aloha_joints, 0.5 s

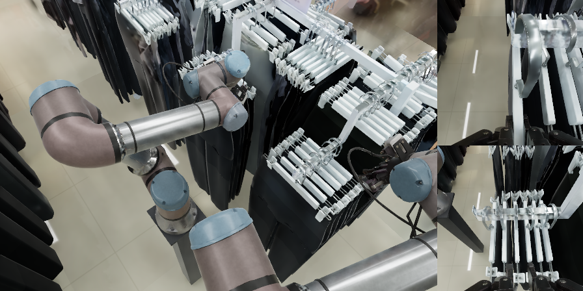R joints 73 -103 98 -76 -63 -289, 417 -116 1322, 0 47 -88, 100 1 0, 21. L joints 83 -113 127 -100 -63 -276, 326 466 1183, 0 44 -90, 100 -1 -1, 13. Camera -163 -208 2127, 34 43 -84, 79 -62 0
[1.449, -1.980, 2.213, -1.748, -1.105, -4.824, 0.15, 1.266, -1.793, 1.718, -1.332, -1.097, -5.050, 0.24]

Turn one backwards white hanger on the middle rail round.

[1.497, -1.924, 2.189, -1.807, -1.102, -4.771, 0.00, 1.266, -1.793, 1.718, -1.332, -1.097, -5.050, 0.23]
